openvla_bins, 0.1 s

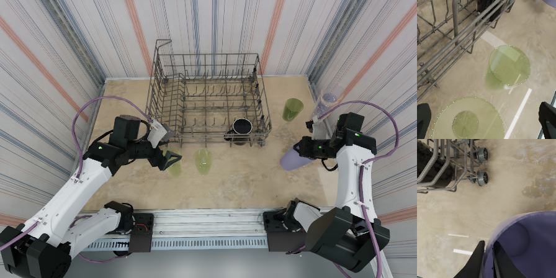R 319 32 753, -33 2 94, 93 16 32, 8. L -127 37 729, 70 3 71, 57 58 -58, 90. Camera 845, -1 -49 -87

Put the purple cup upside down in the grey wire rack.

121 125 126 127 122 132 0 129 129 126 128 132 125 255
